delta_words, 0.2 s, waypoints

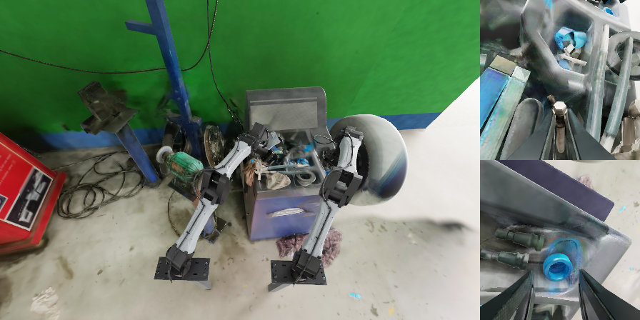R 468 785 560, 11 99 6, 55 -1 -83, 44. L 182 761 613, 74 66 10, 29 -18 -94, 12. Camera 1676, 0 79 62, 100 0 0

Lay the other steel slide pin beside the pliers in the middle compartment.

R right 0 close 7 L right 2 down 14 away 1 ccw 1 tipleft 1 close 12
